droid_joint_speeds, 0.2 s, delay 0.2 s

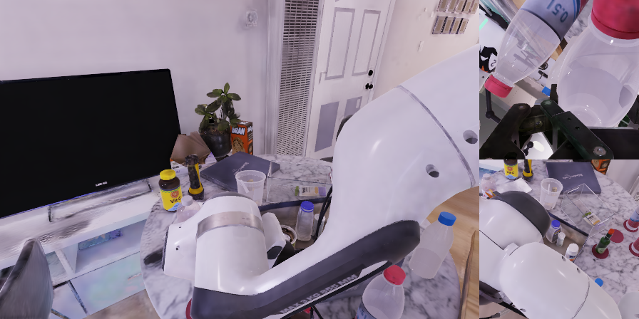R joints 59 58 -23 -75 -4 67 120, 386 249 174, -49 -78 -39, 81 -23 -54, 66. Camera 280 617 600, 63 -63 -46, -71 -70 -2

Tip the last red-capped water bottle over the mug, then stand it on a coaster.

[-0.03, -0.21, -0.02, -0.34, -0.23, 0.26, -0.64, 0.71]
